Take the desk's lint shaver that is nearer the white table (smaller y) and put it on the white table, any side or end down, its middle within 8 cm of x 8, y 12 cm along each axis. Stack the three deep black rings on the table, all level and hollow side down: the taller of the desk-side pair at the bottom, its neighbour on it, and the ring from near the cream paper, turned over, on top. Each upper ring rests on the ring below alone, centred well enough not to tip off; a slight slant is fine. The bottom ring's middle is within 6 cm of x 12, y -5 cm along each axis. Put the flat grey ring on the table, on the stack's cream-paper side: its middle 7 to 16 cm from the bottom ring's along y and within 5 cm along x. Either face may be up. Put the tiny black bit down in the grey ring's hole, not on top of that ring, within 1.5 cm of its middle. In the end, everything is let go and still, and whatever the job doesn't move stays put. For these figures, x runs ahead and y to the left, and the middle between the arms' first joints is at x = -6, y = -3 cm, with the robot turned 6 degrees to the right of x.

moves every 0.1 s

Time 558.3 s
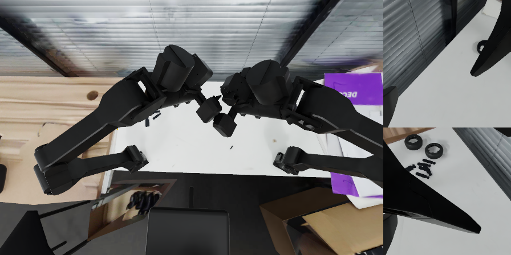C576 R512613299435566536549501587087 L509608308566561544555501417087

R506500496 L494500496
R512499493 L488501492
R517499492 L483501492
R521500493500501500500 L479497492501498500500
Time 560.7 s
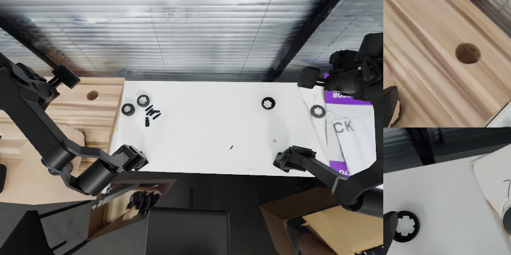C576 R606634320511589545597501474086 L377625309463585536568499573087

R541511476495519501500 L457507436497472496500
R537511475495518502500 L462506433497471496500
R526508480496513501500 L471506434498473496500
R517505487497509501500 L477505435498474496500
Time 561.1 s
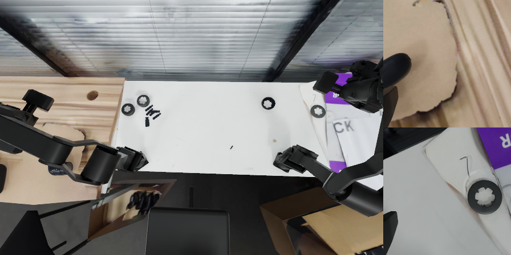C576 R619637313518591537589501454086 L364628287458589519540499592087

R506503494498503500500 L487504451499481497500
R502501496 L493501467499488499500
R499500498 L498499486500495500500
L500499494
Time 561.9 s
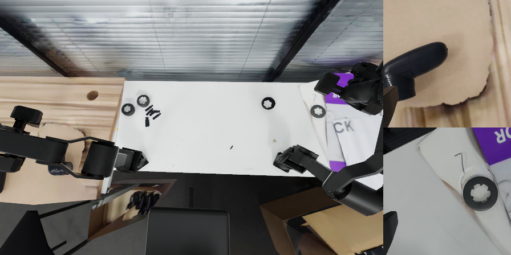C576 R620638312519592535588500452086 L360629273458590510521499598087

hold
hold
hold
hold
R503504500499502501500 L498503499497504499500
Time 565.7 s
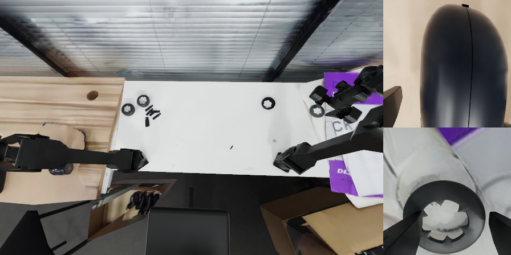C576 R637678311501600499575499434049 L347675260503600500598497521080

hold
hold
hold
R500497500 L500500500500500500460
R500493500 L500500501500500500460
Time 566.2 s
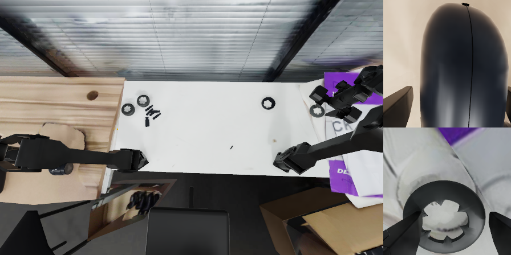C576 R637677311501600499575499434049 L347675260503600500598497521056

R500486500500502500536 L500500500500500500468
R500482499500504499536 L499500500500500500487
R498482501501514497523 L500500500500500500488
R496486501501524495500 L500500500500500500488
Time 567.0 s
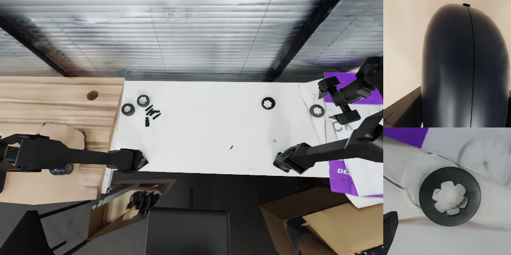C576 R633667311512599500521497402086 L347675260503600500598497521045

R496492500504526495500
R498494500503517497500
R499496500501507498500
R499498500
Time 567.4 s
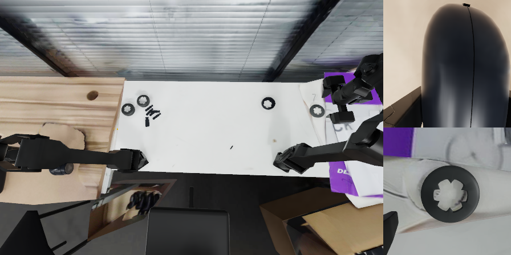C576 R633665311516599499500499400086 L347675260503600500598497521045

hold
hold
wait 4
R501505500501500503494 L501493500
R502512499500500506494 L500485500
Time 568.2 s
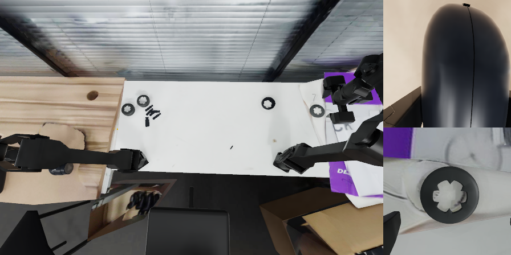C576 R633666311514599500500500400080 L347674260503600500598497521045

R504523500500500511500 L501475507500502500490
R504531500500500514500 L502468514500504501490
R504528500500500510500 L512477539500513501490
R501522500501500505500 L520489561500521500490
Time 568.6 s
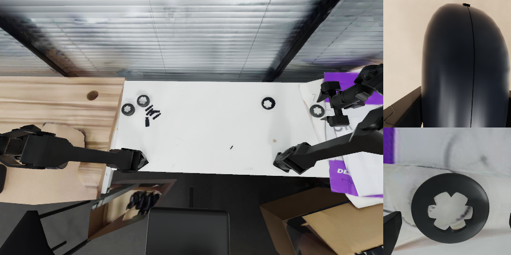C576 R634676311500600500500500400080 L350665270503600500600498509045

R500514500 L534497576500527499490
R500509499 L543498578500529500490
R501505500500500500469 L555500573500530500490
R500503500500500500469 L559499567500531500490
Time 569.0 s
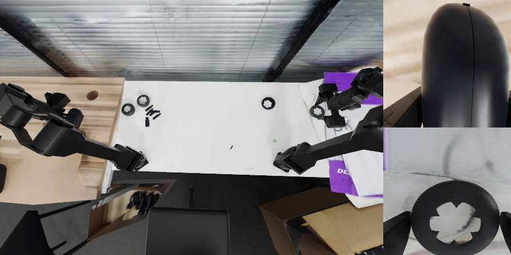C576 R635679311499600500500500400063 L369664300503600499595497468045

R500501501500500500483 L565499556500530500490
R499501500499500501490 L570499550500531501490
R500500500500500501490 L575500538500531500490
R499501500500500500490 L576499531501530500490
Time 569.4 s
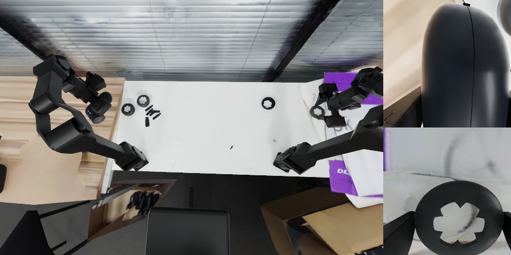C576 R635680311499600500500500400059 L397664318502600498573497431045

L576500519500530500490
L577500512500530500490
L576500501500530500490
L574499495501530500490
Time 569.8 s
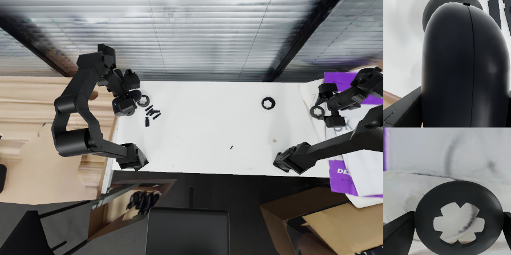C576 R635680311499600500500500400059 L428664322501600497538497407045

L571499485500531500490
L568500479500530500490
L562500470500531500490
L558500465500531500490
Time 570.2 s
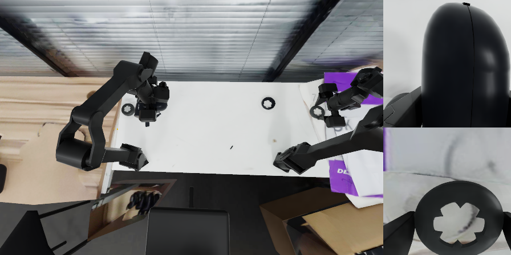C576 R635680311499600500500500400059 L454664312500600497496497400045

L551500459500530500490
L546499455501530500490
L536500453500529500490
L529502454500527500490
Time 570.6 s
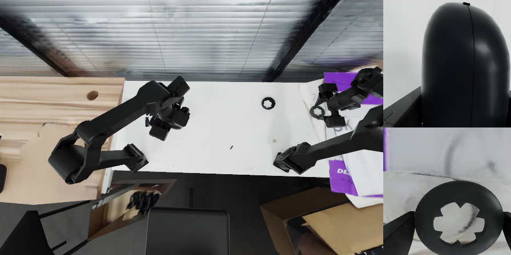C576 R635680311499600500500500400059 L471664294499600498456498410045

L518514468500518500490
L510524480501511500490
L503527493501504500490
L500525498
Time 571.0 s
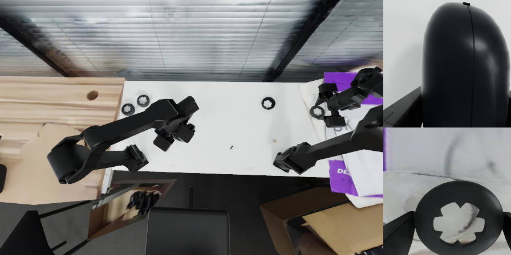C576 R635680311499600500500500400059 L475672286499600498443498418045

L500517501
L500511500
L500504500500500500531
L500502500500500500531
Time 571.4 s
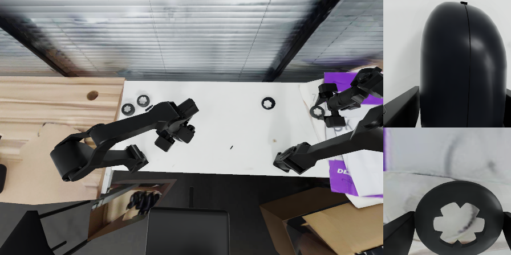C576 R635680311499600500500500400059 L475677286499600498443498418063

L500500500500500500523
hold
hold
hold
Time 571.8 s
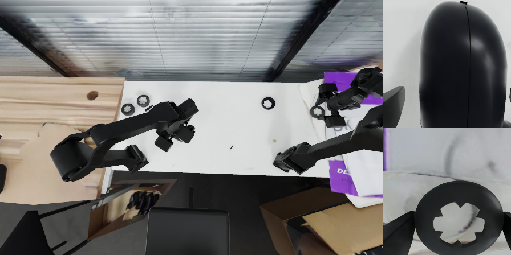C576 R635680311499600500500500400059 L475677286499600498443498418076

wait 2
R500494499 L500491501
R500487499 L500482500
R497477500500498500490 L500468502500498500500
R493470500500496500490 L499458503500496500500
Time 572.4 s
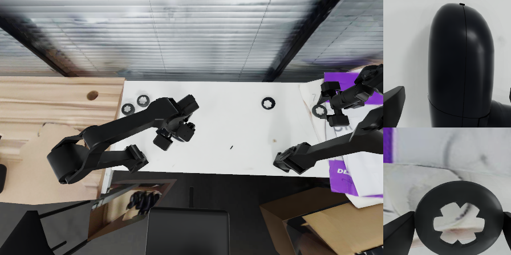C576 R634676311499600500501500400059 L475670287499600498444498417076

R478478499500487500490 L499467513502484500510
R465489498500479500490 L497482521503473500510
R454497497501471500490 L494495530504461500505
R450498496501468500490 L492500534505456500500
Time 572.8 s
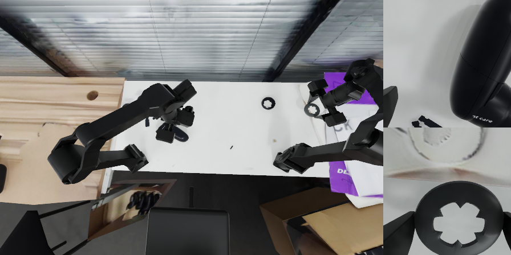C576 R621669310499600499526500403059 L474661294499600501474501404087

R449499497501465500490 L488503533505454499500
R449499499500464500490 L485504532505454499500
R450499503500461500490 L481503529505455499500
R450499508501460500490 L479503527506455499500
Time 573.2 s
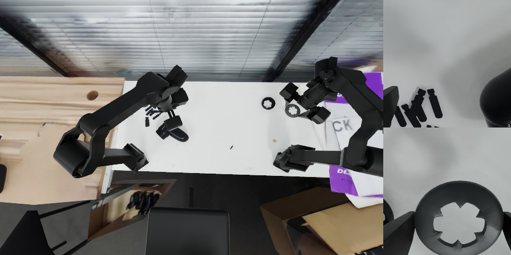C576 R598669310499600498575500434059 L467662308495600508545509411086

R448499506501459500490 L476502524507454498500
R445499502501459500490 L475503522507454498500
R446499495500458500490 L472503518507455498500
R447499491500458500490 L470503516507455498500
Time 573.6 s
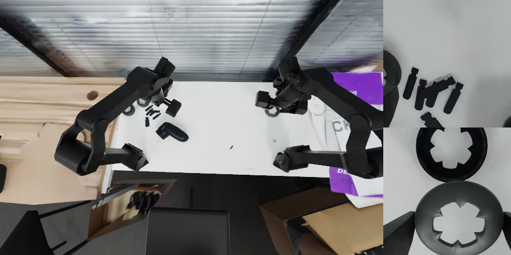C576 R577669309499600498599500487059 L457664317490599514589515456086

R449499487500459500490 L466503512507454498500
R451499486500460500490 L465503509508453498500
R450499490500463500490 L463503504508453498500
R448499495501464500490 L462503502509453498500
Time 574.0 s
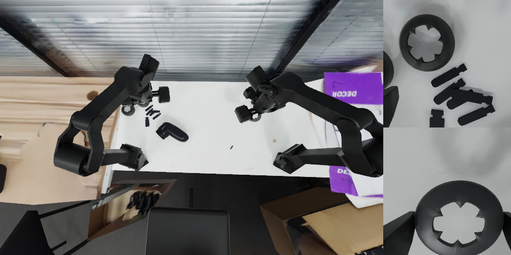C576 R557669304500600498592501540059 L443665320483597515597514521086

R451500498501467500490 L460503497509453498500
R454501498501471500490 L459503494510452499500
R467510498500480500490 L460504490510453499500
R480518499500488500490 L461503488510454499500
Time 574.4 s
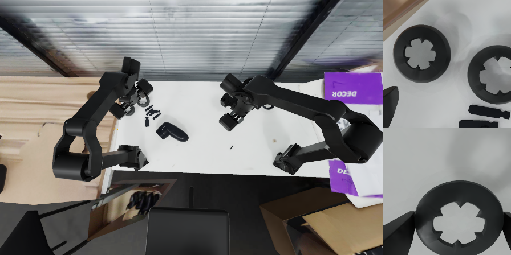C576 R541672303501600498572501569059 L427666318473595514563506578086

R493522501500496500490 L472501490508467500500
R498520501 L482501492505478500500
R500514500 L493500496502491500500
R500508500 L497501498
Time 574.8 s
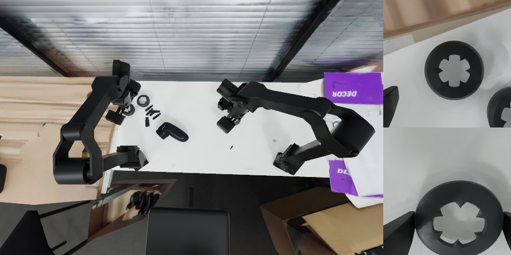C576 R540679303501600498570501571059 L420666316470595512539501592086

R500504501500500500521
R500502501500500500521
R500500501500500500515
hold
